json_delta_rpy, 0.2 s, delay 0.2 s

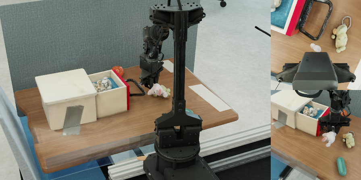R 307 -61 89, 15 -4 -99, 47 -88 11, 13. Camera -651 341 725, 79 -29 -53, -34 -94 1

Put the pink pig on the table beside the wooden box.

{"arm": {"position": {"x": -8.1, "y": 11.8, "z": -8.7}, "rotation": {"roll": 0.1, "pitch": -0.3, "yaw": 0.6}, "grip": 0.11}}
